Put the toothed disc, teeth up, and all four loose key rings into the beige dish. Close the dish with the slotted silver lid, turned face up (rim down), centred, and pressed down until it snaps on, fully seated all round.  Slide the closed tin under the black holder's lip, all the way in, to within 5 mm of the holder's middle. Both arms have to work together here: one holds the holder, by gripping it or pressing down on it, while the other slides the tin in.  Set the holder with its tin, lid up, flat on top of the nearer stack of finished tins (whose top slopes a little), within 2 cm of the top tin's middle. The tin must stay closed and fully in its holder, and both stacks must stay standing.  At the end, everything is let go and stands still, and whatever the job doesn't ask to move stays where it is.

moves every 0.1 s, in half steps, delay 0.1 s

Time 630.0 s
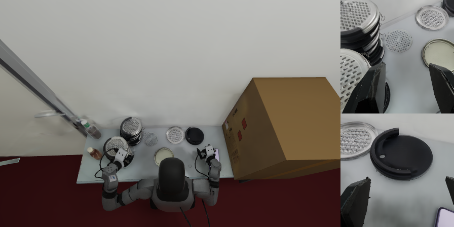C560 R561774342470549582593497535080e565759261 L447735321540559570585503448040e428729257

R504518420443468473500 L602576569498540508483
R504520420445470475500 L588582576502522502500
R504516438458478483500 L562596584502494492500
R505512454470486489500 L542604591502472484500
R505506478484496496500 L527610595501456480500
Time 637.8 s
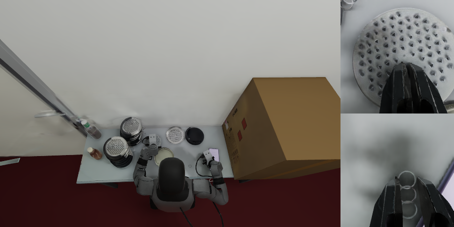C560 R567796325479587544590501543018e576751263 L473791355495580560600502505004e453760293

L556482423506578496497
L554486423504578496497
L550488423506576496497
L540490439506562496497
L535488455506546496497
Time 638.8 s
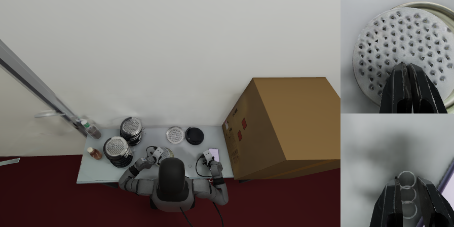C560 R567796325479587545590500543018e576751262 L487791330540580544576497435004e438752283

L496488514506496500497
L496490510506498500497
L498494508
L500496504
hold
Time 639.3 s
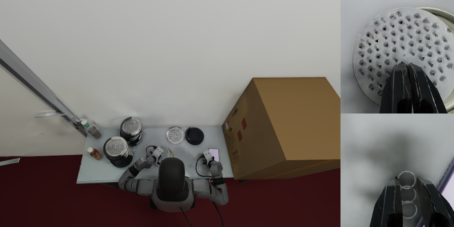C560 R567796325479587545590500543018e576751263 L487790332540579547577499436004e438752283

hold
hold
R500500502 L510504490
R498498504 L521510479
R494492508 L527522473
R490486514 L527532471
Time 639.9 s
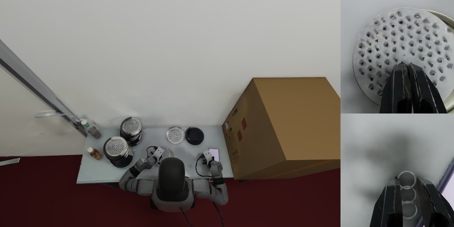C560 R567796325479587544590500543018e576751263 L489790331541578547577499436004e438754282

R478472517502496502500 L516532484
R468458519506490504500 L510528492
R432456514510474508500 L504520496498500500514
R402460509514460512500 L502512496498500500507
R362472502518444516500 L502494494
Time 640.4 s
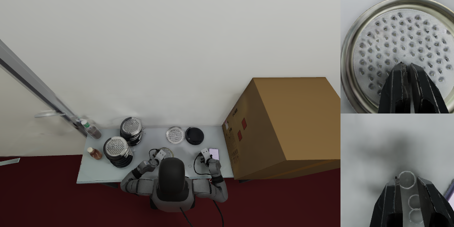C560 R560791327474586544588502548018e576752267 L491795328540578548577500436009e440755280

R340482496521434519500 L502482494
R328490495520428517500 L492466496502498488505
R326494493516428514500 L484456498505496476505
R328498489510428506500 L468456505511488456511
R331504482504430500500 L462456513516484442509
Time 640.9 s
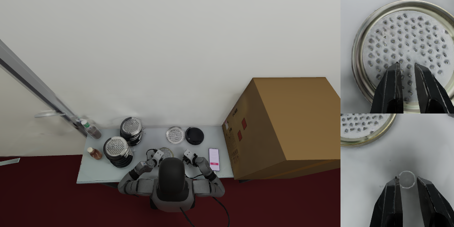C560 R526788326445577534555503583018e572754275 L488791327545575549578493438016e437753276

R343510478500432492500 L449458525524480433513
R355514476498436490500 L441456534530480431509
R393514479498450490500 L439462530528480435511
R426512484500464492500 L439468524524480439507
R464504493502480496500 L450478513517486454500
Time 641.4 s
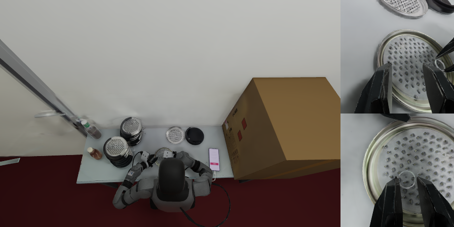C560 R495790324439579508514502599018e559756297 L478784330565540565576462447033e435748258

R480496499502490500500 L462486507511488466500
R492492502 L480494501504494482500
R494490506 L490500498500496492500
R494488506 L496502496
R494488506504496502500 L498502496
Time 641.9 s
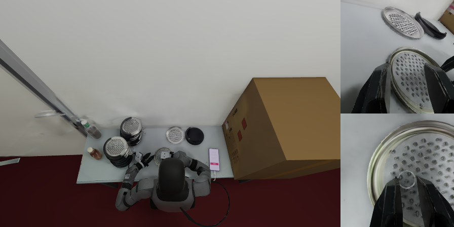C560 R492791322440580504509503600018e556755299 L473781332567523571571452448035e438750256

R494490506 L498502496
R496494504 L498502496
R498496502
hold
hold
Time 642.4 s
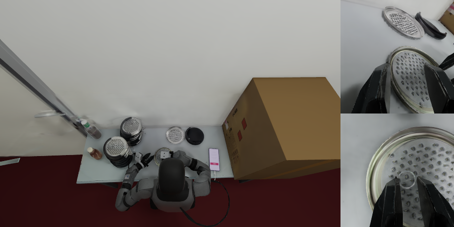C560 R492790323439579504508501600018e556755300 L472782331567523571571452449035e438750256

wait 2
R498510496
R496518492
R494528490
R492528488
R494520492502500500514
R496510494502500500508
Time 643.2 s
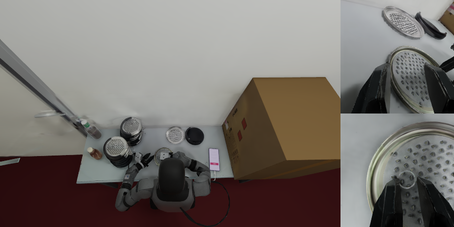C560 R491793322440580504508501600020e555756298 L472782331567523571571451449035e438750256

R498504498
R498502498
R498502496
R498502496
R498502498
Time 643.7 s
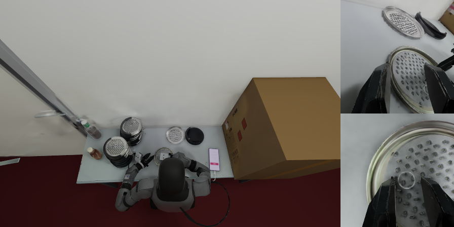C560 R491794321440580504508501600027e555756298 L472782331567523571571451449035e438750256

R500490498
R502478500
R524464499500508500504
R546456503498514498500
R592468502496526496500
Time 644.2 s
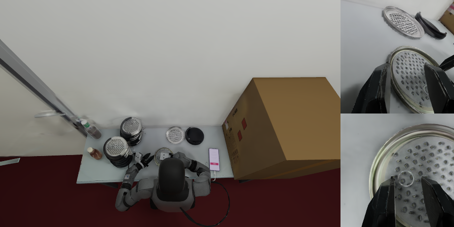C560 R493791322440580507510499599029e557756297 L472782331567523571571451449035e438750256

R622482501496534496500
R646494502498542494500
R646492506500542496500
R648492508500542496500
R650492512502544496500
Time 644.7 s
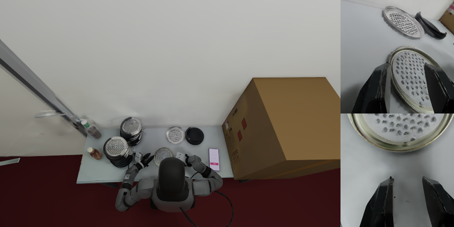C560 R522790320449584518538503592030e573752282 L472782331567523571571451449035e438750256

R650492514504544496500
R656494516504544494500
R655496518504542494500
R651496518502542494500
R618494513502532494500
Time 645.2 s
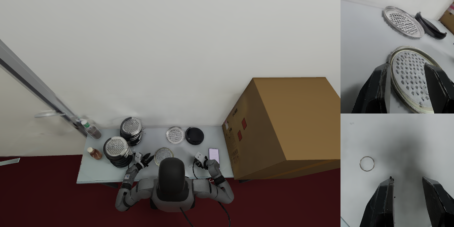C560 R554791320461586532566502575030e581744264 L472782331567523571571451449035e438750256

R590494510502524494500
R550494505502512496500
R526496501500506498500
R512496500
R510498498
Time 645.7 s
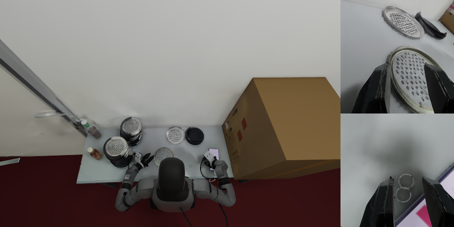C560 R567791322467587537575500566030e582742261 L472782331567523571571451449035e438750256

R510498498
R510498500
R508498500
R504500498
R502498500
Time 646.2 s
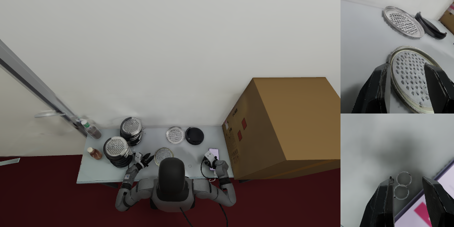C560 R568791322467587537575500566030e582742261 L472782331567523571571451449035e438750256

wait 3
R498508498
R496518498
R496528496
R494536494
R498530498
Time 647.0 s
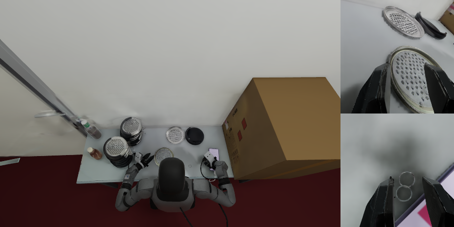C560 R568793321467587537575501566030e582743261 L472782331567523571571451449035e438750256

R498522498
R498512500
R498508500
R498508498500500500484
R498506498498500500484
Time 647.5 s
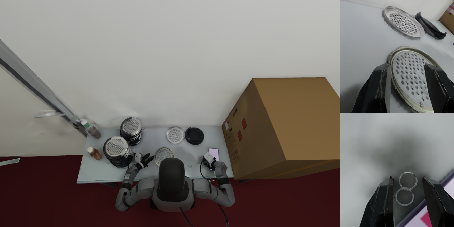C560 R568796321467587537575500566027e581744261 L472782331567523571571451449035e438750256

R496506496498500502490
R496506494
R498506494
R498506494
R498504496496502500506
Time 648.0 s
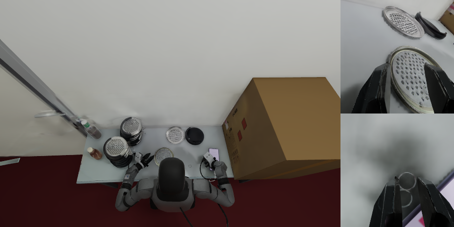C560 R568796322467586538575499566019e581744261 L472782331567523571571451449035e438750256

R496504498
R492498502
R490494504
R484480508500498502500
R480466513
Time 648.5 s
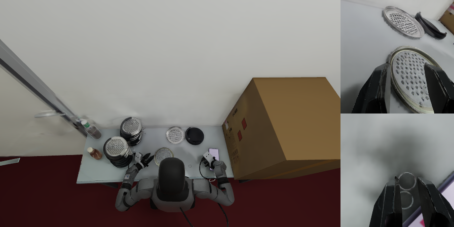C560 R567796322468587536576501565019e581744262 L472782331567523571571451449035e438750256

R456458519504490502500
R439456524506484502500
R403470523506472504500
R379486521504466504500
R358498520504462506500
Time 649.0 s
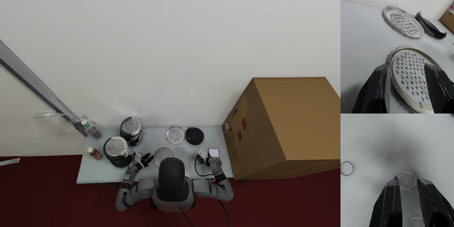C560 R553789327461585534568501574019e581746269 L472782331567523571571451449035e438750256

R354504516502460506500
R356508514502458504500
R358508516502458502500
R358510516502460502500
R360510518504460504500
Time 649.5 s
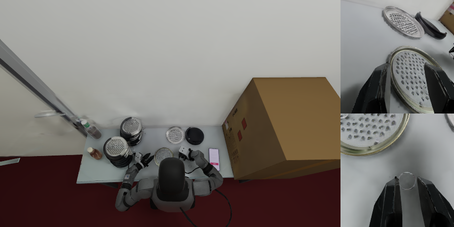C560 R520788332447582522542503591019e571752288 L472782331567523571571451449035e438750256

R370510519504462504500
R379508521506464504500
R408504516506474502500
R434502514504480502500
R466496511504490502500
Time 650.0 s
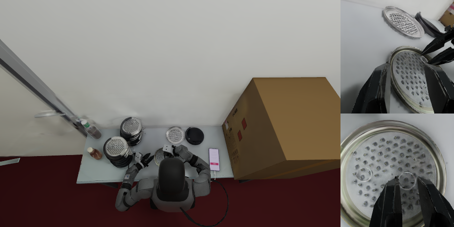C560 R495791335440580509519503598019e555753302 L472782331567523571571451449035e438750256

R482492510506494502500
R490488506506496502500
R492488508506498502500
R492486508506498502500
R492486508506498502500
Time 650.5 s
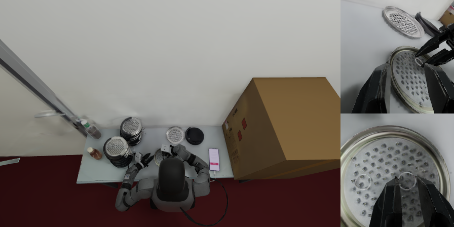C560 R493792335440580507516503599019e553752304 L472782331567523571571451449035e438750256

R494488506
R496492504
R496496502
R498498502
hold
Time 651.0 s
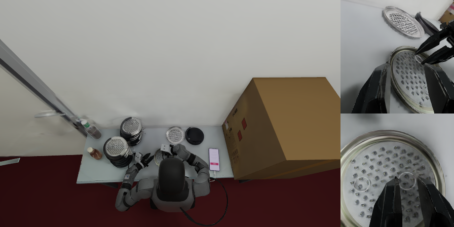C560 R492790336440580508515501599019e553752304 L472782331567523571571451449035e438750256

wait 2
R498508500
R498516502
R500524502
R502532498
R502524496498500498514
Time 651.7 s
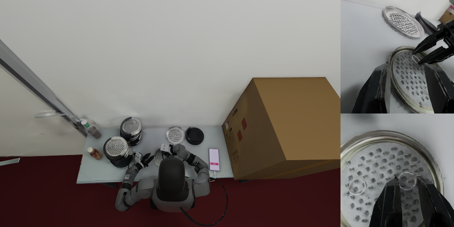C560 R491792337439579509515500599019e552752304 L472782331567523571571451449035e438750256

R502514496498500500507
R504508496
R502506496
R504506496
R504506496
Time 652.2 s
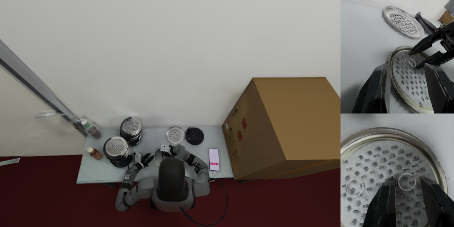C560 R491794336439579509515500599026e552753303 L472782331567523571571451449035e438750256

R502506496
R502492498
R504480498
R526462493500498498505
R548452491500498498505
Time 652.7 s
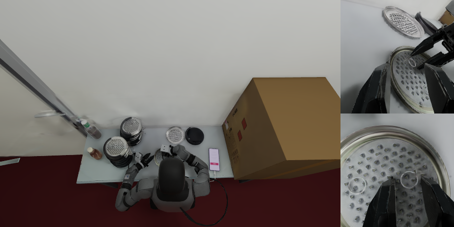C560 R492793336440580509515500599027e554753303 L472782331567523571571451449035e438750256

R589466480500498496500
R615480467498496496500
R639494462498494496500
R637490462502492498500
R637492464502492500500
